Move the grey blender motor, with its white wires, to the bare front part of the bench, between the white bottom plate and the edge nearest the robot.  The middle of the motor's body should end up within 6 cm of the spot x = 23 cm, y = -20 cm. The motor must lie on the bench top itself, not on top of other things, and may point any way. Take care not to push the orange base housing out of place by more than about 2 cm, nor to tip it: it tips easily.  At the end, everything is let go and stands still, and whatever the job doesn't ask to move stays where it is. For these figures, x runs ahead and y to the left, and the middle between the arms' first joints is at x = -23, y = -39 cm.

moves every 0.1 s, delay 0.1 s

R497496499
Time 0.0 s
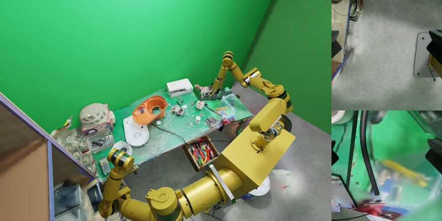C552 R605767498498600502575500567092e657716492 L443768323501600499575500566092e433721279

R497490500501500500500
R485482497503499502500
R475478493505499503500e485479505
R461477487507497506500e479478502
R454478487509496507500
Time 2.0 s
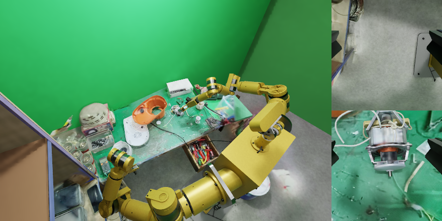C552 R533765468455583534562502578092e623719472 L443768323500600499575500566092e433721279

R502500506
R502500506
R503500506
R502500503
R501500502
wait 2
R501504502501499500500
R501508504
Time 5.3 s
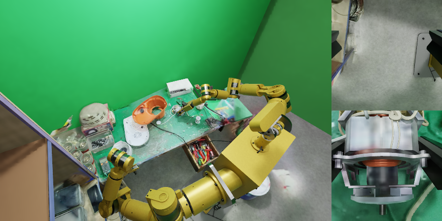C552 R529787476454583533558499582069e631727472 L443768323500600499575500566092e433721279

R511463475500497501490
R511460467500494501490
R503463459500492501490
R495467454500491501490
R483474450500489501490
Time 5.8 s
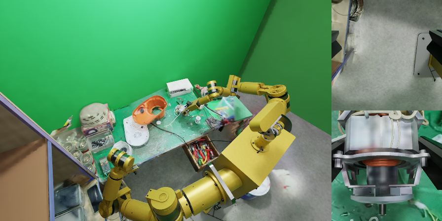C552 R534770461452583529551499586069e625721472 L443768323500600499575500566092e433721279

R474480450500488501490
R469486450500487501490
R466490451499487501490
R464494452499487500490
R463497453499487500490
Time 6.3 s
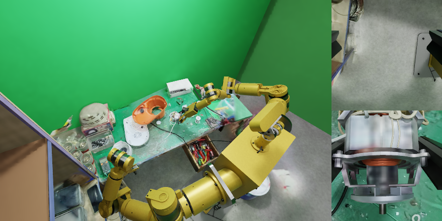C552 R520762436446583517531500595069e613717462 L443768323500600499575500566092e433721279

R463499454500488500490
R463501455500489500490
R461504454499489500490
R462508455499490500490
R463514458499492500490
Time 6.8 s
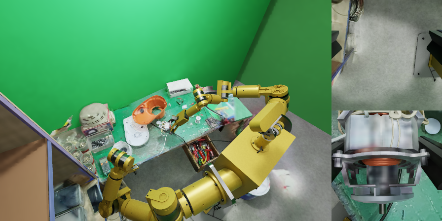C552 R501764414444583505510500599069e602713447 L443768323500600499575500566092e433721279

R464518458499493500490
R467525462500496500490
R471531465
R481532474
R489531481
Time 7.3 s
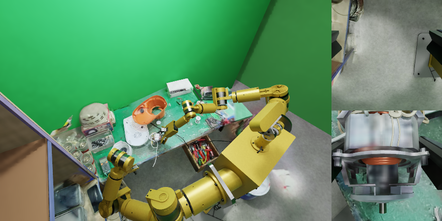C552 R484777397443582501503500600069e596711429 L443768323500600499575500566092e433721279

R494526489
R498521493
R499515497
R500511498
R500508498
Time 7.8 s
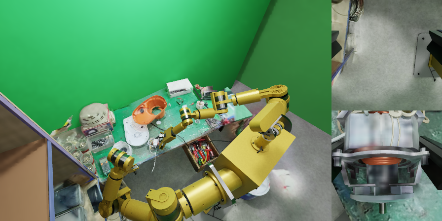C552 R481788393444583501503501600069e596712422 L443768323500600499575500566092e433721279

R500506498
R500503499
Re499497504
Re499497504
R499498501
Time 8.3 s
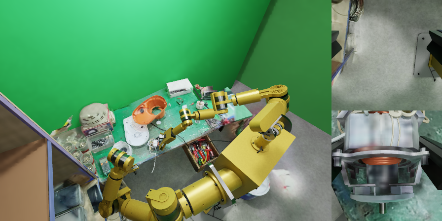C552 R481789393443582501502500600069e596712422 L443768323500600499575500566092e433721279

hold
hold
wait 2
R500501500
R500503500
R500504500
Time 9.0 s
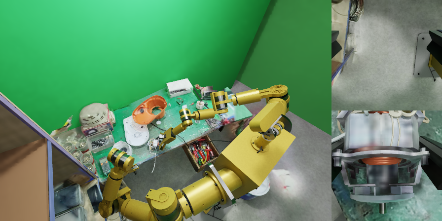C552 R481790393443582501502500600069e596712422 L443768323500600499575500566092e433721279

R500504500
R500502500499500500523
R501501500499500500523
R501501499500500500521
R501502500500500500506
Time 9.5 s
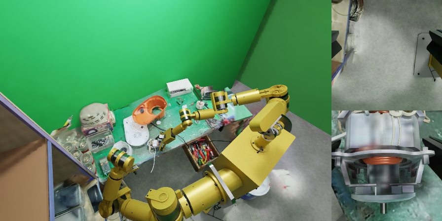C552 R480789392443582500502501600087e596712422 L443768323500600499575500566092e433721279

hold
hold
hold
R504497500
R507494500
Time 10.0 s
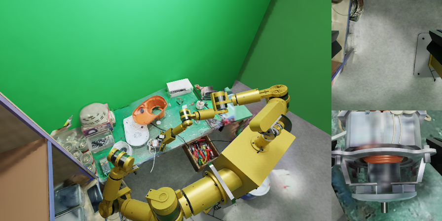C552 R480789392442582500502501600090e596712423 L443768323500600499575500566092e433721279

R511486500
R515478501
R515468501
R513462502
R508462502
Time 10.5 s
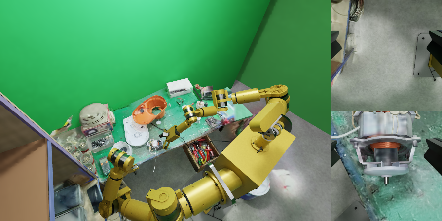C552 R487779392443582500502502600090e597713429 L443768323500600499575500566092e433721279

R506466502
R503476501
R501485501e496487505
R500493500e497490503
R499497502
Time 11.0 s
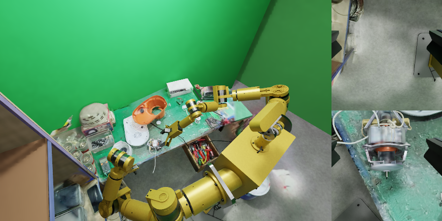C552 R490766392442582499502502600090e596708433 L443768323500600499575500566092e433721279

hold
hold
hold
hold
hold
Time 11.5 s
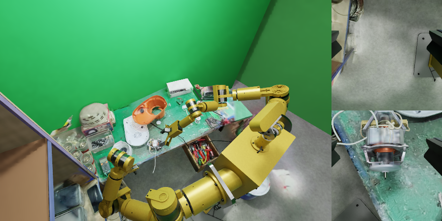C552 R490766392442582500502502600090e596707433 L443768323500600499575500566092e433721279

hold
hold
hold
hold
hold
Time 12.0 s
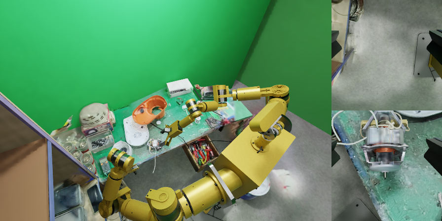C552 R490766392442582500502502600090e596707433 L443768323500600499575500566092e433721279

hold
hold
hold
hold
hold
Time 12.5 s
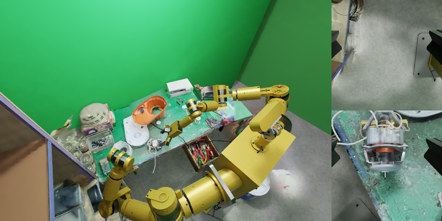C552 R490766392442582500502502600090e596707433 L443768323500600499575500566092e433721279

done
